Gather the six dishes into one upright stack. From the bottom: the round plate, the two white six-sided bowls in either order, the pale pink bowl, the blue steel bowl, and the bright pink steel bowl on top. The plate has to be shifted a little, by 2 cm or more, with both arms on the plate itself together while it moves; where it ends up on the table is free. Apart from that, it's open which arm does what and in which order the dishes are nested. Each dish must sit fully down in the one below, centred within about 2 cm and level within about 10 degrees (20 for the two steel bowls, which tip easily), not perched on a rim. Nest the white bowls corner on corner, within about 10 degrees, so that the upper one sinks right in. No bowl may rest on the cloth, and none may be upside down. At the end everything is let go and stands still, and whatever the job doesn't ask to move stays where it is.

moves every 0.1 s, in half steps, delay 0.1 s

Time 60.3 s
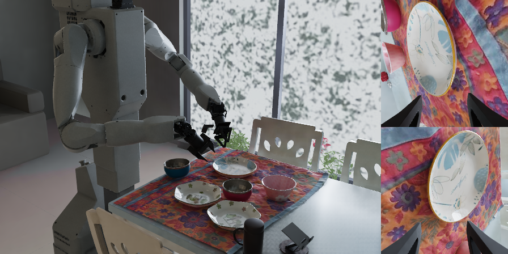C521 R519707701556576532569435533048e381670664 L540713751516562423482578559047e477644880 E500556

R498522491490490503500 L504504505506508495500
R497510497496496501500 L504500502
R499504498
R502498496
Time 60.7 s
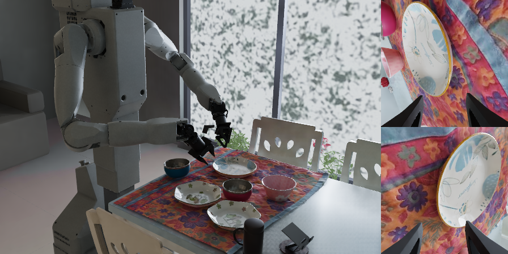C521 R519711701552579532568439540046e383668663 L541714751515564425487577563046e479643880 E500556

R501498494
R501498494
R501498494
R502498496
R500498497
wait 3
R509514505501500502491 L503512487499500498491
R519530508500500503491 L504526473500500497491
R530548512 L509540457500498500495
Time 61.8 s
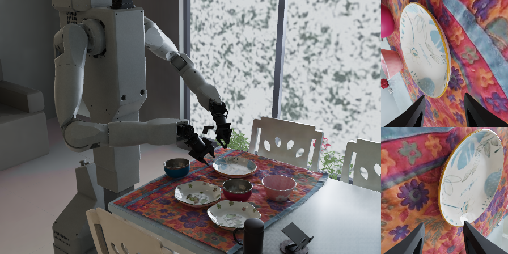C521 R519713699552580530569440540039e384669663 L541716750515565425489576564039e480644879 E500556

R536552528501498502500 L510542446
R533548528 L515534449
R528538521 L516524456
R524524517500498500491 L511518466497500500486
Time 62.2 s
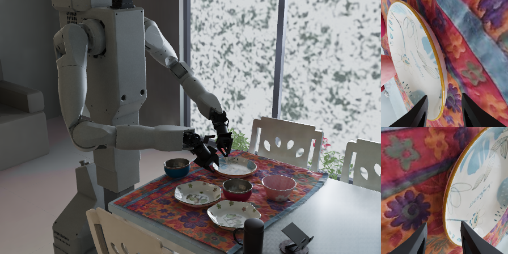C521 R525724703551581530570441540037e390670668 L542725742515565425488576564036e479653870 E500556

R519520513500498500491 L508514472499500498486
R510510510500498500468 L506508485499498498470
R505502506500500500474 L502502493498498501479
R500498503500500500488 L500500497498500501492
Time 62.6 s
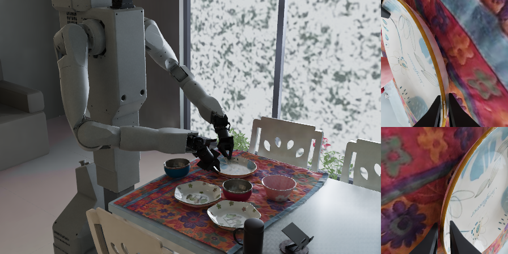C521 R528728704551581531569441541009e394671671 L543728738515565426489576564007e479657866 E500556

R500498503 L502498499497500500495
R502496519 L504496515497498500495
R505494535 L507494531498498501495
R510496556 L505496550
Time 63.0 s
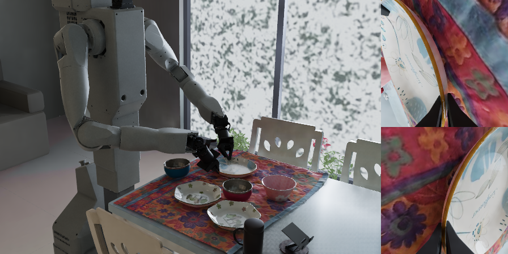C521 R528727705551581530569441542005e394671671 L543728739515565426489576564006e479657866 E500556

R513496567 L506500565
R510498554 L503502552
R506502539 L501506536
R501502520502500499516 L500504516498500501515
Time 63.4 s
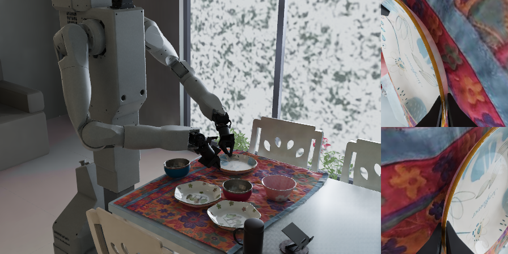C521 R530728714551581530569441542005e396672675 L545728749515566426489575565006e480651872 E500556

R500500510502500499516 L497500505498500501515
R499498506503500500514 L497500503498500501513
R497500505
R497500505
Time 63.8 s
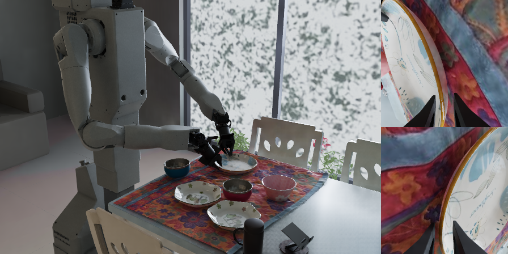C521 R530727716551580530569440541020e397673676 L545728749514565425489576564019e480651873 E500556

R498500504
R498500504
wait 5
R491484495 L499484514
R483470488 L494472528
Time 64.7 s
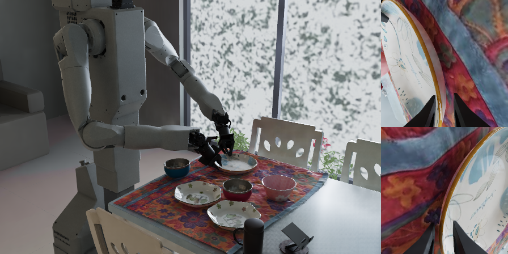C521 R530728716551580531569441541020e396673676 L545728750514565425488576564019e479650874 E500556

R471448480 L491456549
R464438462 L490446563
R466432427494506499500 L494440559503500497519
R473432398492510499500 L493440552504500499519
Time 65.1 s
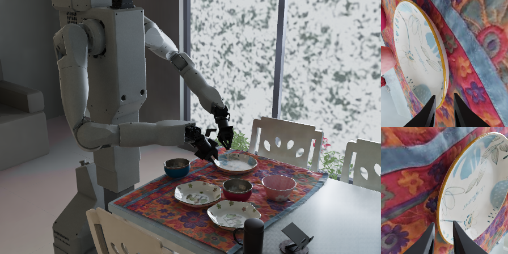C521 R525718713550580532569440541020e391672672 L544719759515564425488577563023e480640881 E500556

R477452374492512499506 L494454534503502500518
R478474360492514499506 L493470524501502502508
R476490354492514499507 L496486511500502500505
R473498357490512500500 L491498505
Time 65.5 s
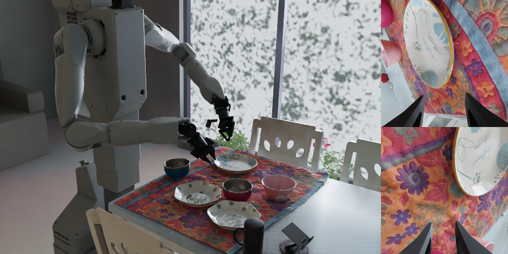C521 R521710691553581524572442538026e384668663 L546711765515565425488576564044e483629888 E500556

R473500357490512500506 L496498498
R476496354492512499500
R477494356492512499505
R475496353490512500500
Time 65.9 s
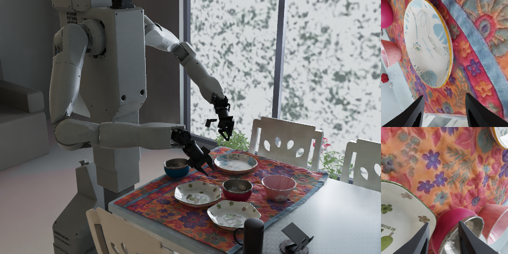C521 R516711665555582516575443535032e378663655 L545711765515565425488576563044e482628888 E500556

R476496354492512499505
R477494356492514499500
R476492354490514500506
R476492357490512500500
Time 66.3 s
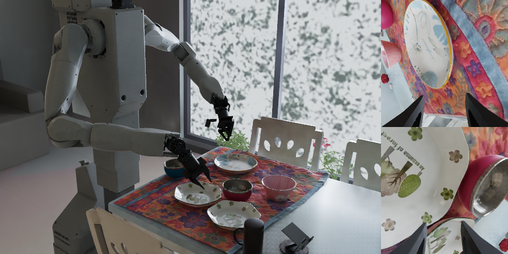C521 R512712639556583507578445531038e374659649 L545711765515565425489576564044e482628888 E500556

R479490364492510499505
R479490370492512499500
R483490395493510501500
R486490416494506499500
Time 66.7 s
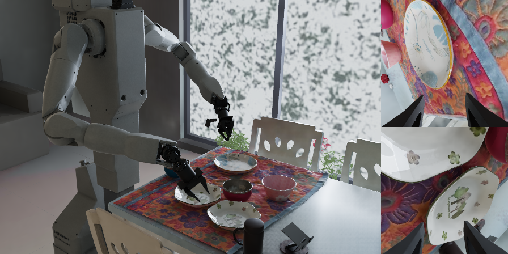C521 R508712615556583500580446527043e373655645 L545711765515565425489576564044e482628888 E500556

R493488444496504498500
R494490461
R497492477
R500492487
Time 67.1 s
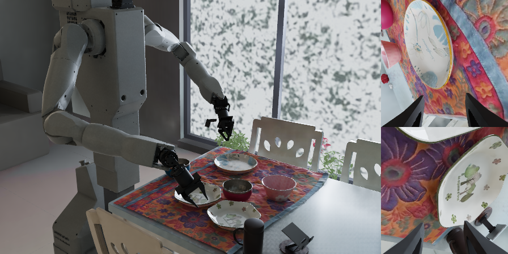C521 R506711606556583497580446526043e374653643 L545711765515565425489576564044e482628888 E500556

R500490490
R501490492
R501490492
R499492493
R499494496
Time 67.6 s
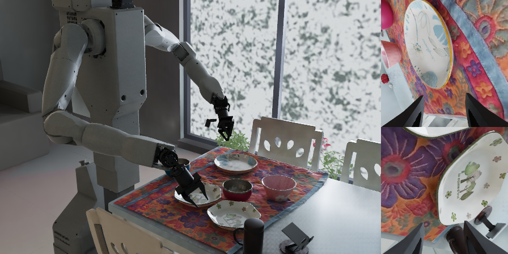C521 R506711605556583497580446526043e374653643 L545711765515565425489576564044e482628888 E500556

R499496496
hold
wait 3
R509516495
R518532490
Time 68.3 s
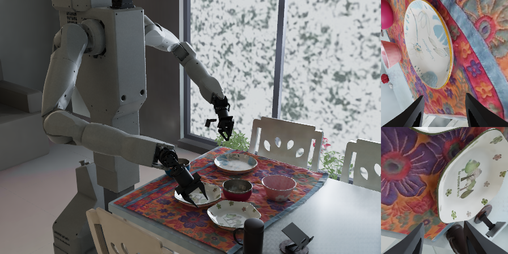C521 R506711604557582496580446526043e375652643 L545711765515565425489576564044e482628888 E500556

R530550486500500503500
R544558500
R545552507
R540540508
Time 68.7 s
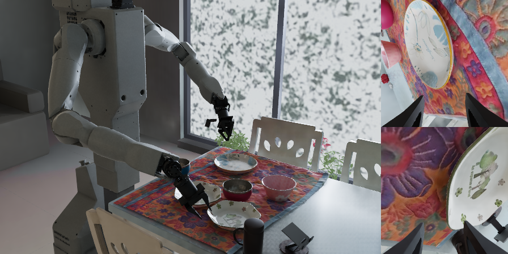C521 R510720599556583495581447526043e382653645 L545711765515565425489576564044e482628888 E500556

R531528506500498500488
R525524505501500502488
R516512507501500502463
R509504508502500499471
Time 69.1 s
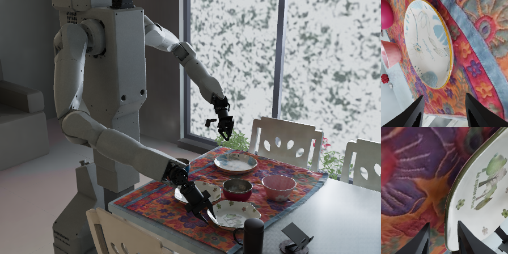C521 R515726599555583495581448526023e390654647 L545711765515565425489576564044e482628888 E500556

R504502507502498499485
R497506505500500503496
R497488503500500500500
R496470498
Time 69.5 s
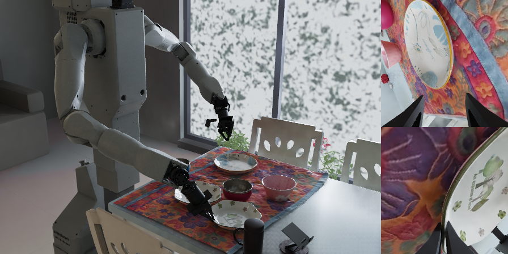C521 R516726599557582496580446526006e390654647 L545711765515565425489576564044e482628888 E500556

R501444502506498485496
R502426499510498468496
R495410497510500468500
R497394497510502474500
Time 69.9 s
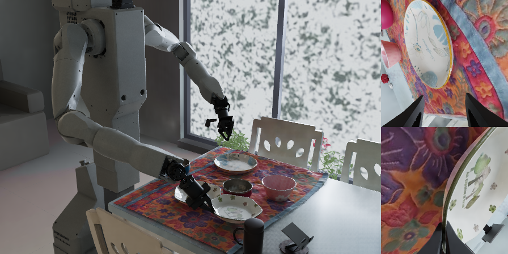C521 R516717600565576500574437525004e385653645 L545711765515565425489576564044e482628888 E500556

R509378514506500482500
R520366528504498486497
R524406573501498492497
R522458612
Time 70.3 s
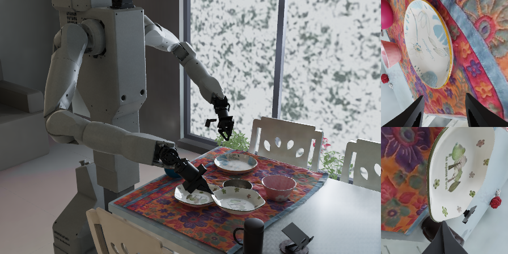C521 R516695601572569501567430522000e377652643 L545711765515565425489576564044e482628888 E500556

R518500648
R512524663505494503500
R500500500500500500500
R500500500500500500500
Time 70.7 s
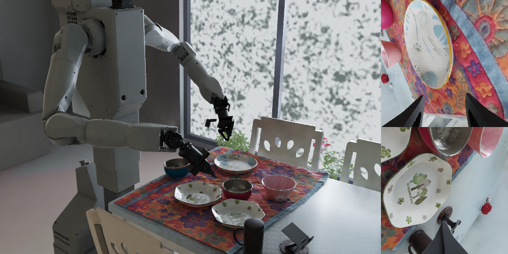C521 R520693624572569503566429524000e374656646 L545710765515565425489576564044e482628888 E500556

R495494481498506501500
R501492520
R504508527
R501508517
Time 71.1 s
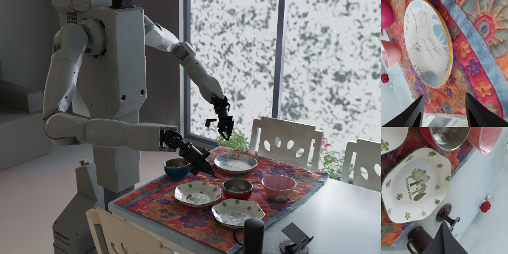C521 R520691620573569500567429523000e374655646 L545710766515564425489576563044e482628889 E500556

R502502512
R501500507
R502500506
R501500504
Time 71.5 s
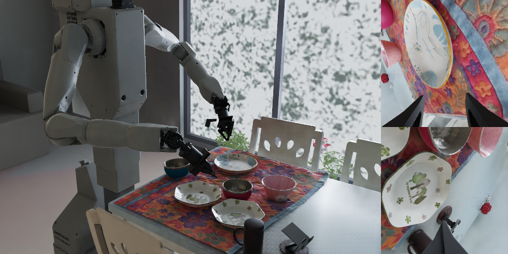C521 R520692621572569501567429523000e375656646 L545710766515564425489576563044e482628889 E500556

hold
hold
hold
hold
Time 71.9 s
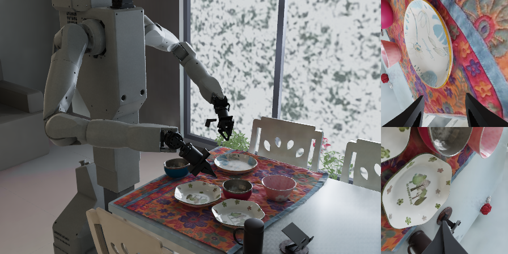C521 R520692622572569501567429523000e375656646 L545710766515564425489576563044e482628889 E500556

R492512491498502504514
R485526484498504507509
R471554467497508513526
R458578452498510517517
R455580451498510517524
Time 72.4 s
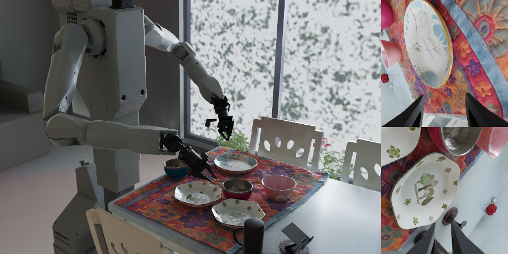C521 R517698619569572499570432522021e374656646 L545710766515564425489576563044e482628889 E500556

R460568458497508515515
R475544469496506511513
R484528477498504507506
R490510485
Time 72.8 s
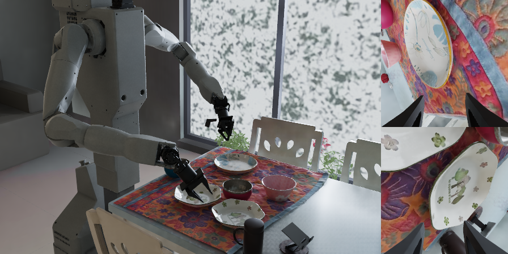C521 R511710613562578496577439519043e374657647 L545710766515564425489576563044e482628889 E500556

R495502491
R498498494
R498498494
R498498494
R499498496
R499498496
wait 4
R510512490
R518528480
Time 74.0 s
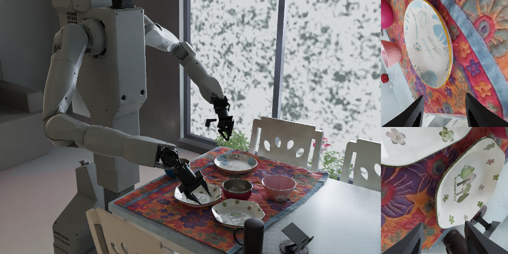C521 R510712611561579495578440519045e374657647 L545710766515564425489576563044e482628889 E500556

R531544475498502501500
R545546476
R547540488499500498496
R542532497
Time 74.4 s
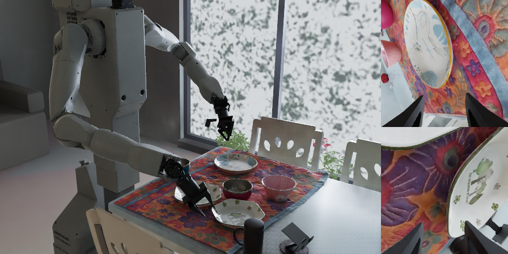C521 R514722605560579493579442518044e382658649 L545710766515564425489576563044e482628889 E500556

R531522500500500500486
R528518503500500500488
R518506500502500499466
R510498502502500499473
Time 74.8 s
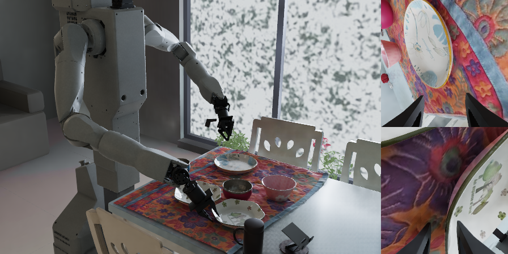C521 R519728605560580493579442519021e389658651 L545710766515564425489576563044e482628889 E500556

R504494502502500499487
R497502500
R495482494
R496466488499500498500
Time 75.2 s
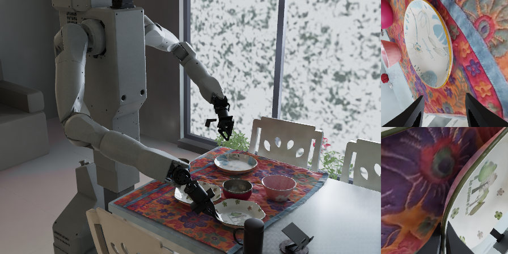C521 R521727605561579494578440518005e390658651 L545710766515564425489576563044e482628889 E500556

R497434490503500485496
R497406487506500472497
R500376487506502472497
R502360490502502480497
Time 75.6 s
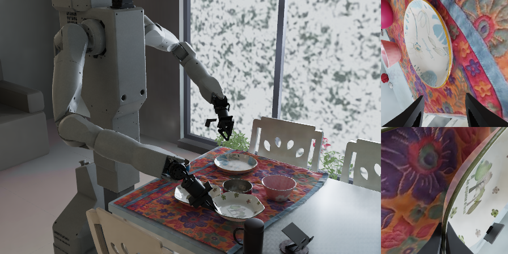C521 R519718605567575496574435517004e385658649 L545710766515564425488576563044e482628889 E500556

R518374532501500486497
R524402571501500489497
R523452620501500492497
R524480650504498492497
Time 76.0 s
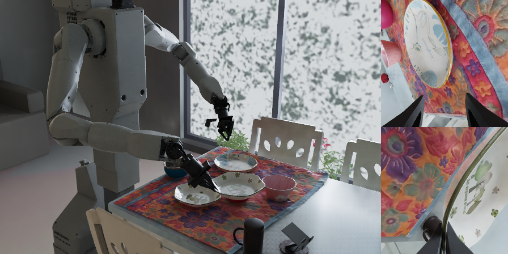C521 R520697609570571492571431516004e378657647 L545710766515564425489576563044e482628889 E500556

R520496661503498495497
R524488656503498495497
R527476651504498492497
R531466642501500489497
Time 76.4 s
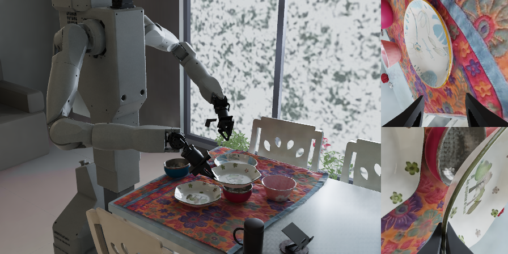C521 R521702639569572494572433515004e375664655 L545710766515564425489576563044e482628889 E500556

R529470644501500492497
R526478652502498493497
R527476653504498492497
R529472649502500490497
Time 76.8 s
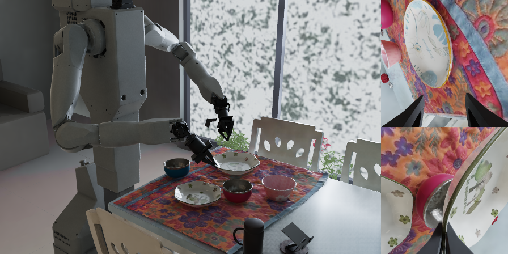C521 R523701666569572493572432515004e378670664 L545710766515564425489576563044e482628889 E500556

R529470647501500492497
R528472648502500490497
R527470651504500492497
R526472649504500492497
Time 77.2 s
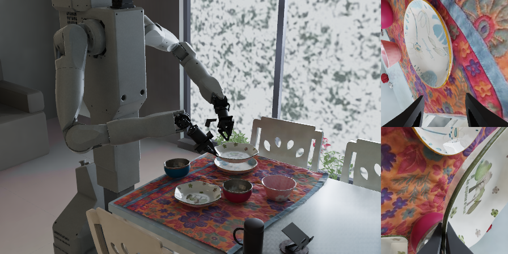C521 R526701693569572492572432515004e383675675 L545710766515564425489576563044e482628889 E500556

R527476643504500492497
R527480635502500490497
R522520590502500493497
R516556549502502493497
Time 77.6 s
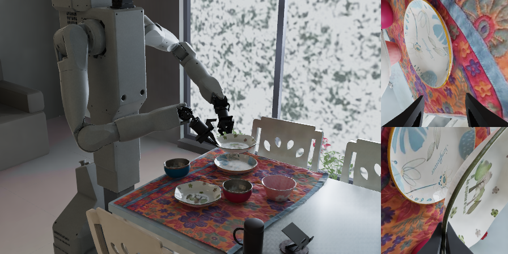C521 R529702720570571493571431514004e389679687 L545710766515564425489576563044e482628889 E500556

R510568512501504494497
R503568495
R506538498
R513506503501498492497
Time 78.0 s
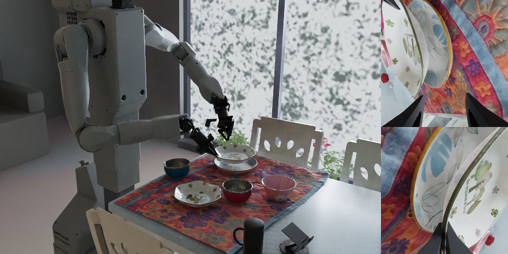C521 R529718723569572492572432513004e388681693 L545710766515564425488576563044e482628889 E500556

R514486504501498492497
R514480504501500492497
R511480504501500494497
R514478504501500494497
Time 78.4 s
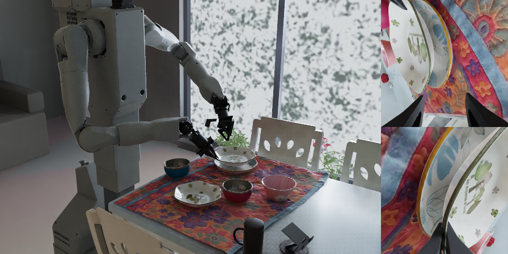C521 R529720723570571492572431513004e387682694 L545710766515564425488576563044e482628889 E500556

R514478504501500494497
R514476504501500492497
R513478503499500493497
R507484499
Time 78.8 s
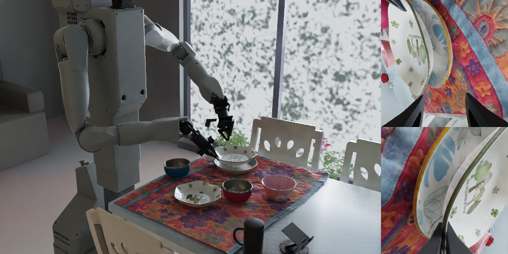C521 R530719723571570492570430513004e388682694 L545710766515564425488576563044e482628889 E500556

R504492499
R503494500
R502494499
R500496500
hold
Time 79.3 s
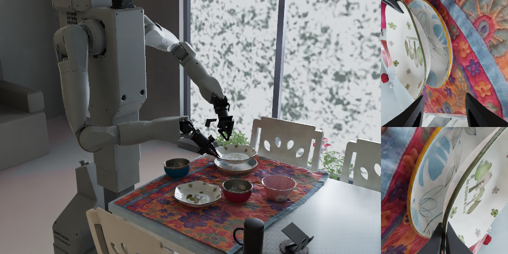C521 R530718723572569492570430513004e388682694 L545710766515564425488576563044e482628889 E500556

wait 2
R493508501501500507497
R486520501500500513497
R487530503500500510497
R493534503501498504497
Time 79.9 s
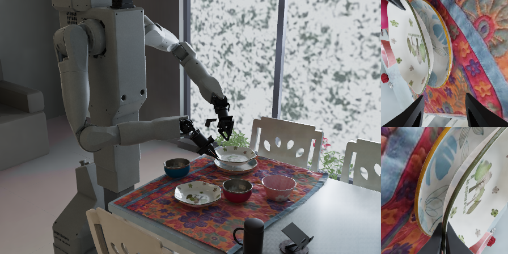C521 R529719723569572491573433513004e388682694 L545710766515564425488576563044e482628889 E500556

R494532505
R494530505
R495518507501500504514 L507498484504498502500
R495510507503500503514 L513496466507496502500
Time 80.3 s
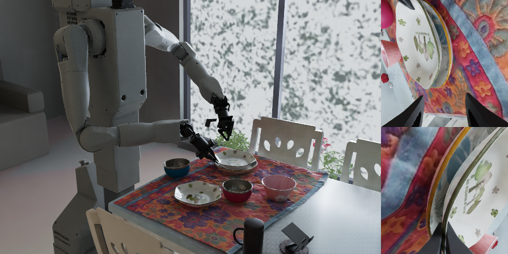C521 R529724722568573491573433514005e388682695 L544711766515565426488576564044e482629888 E500556

R494504508501500502512 L525486446506496501500
R491508505 L534478437504496499500
R490512503 L535478435504496499500
R490512503 L534480434504496502500
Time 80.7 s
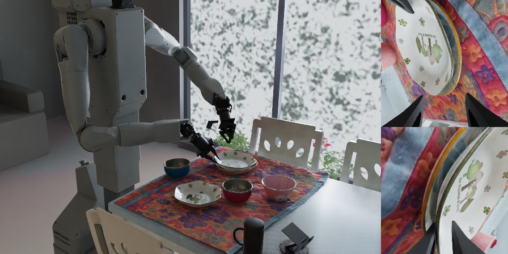C521 R530723723569572492572432513017e388682695 L547711757515570430486572569044e485636882 E500556

R477498503 L532484435505494503500
R481494502 L534482431506494501500
R488494502 L525482449
R480490498 L525482449503496500500
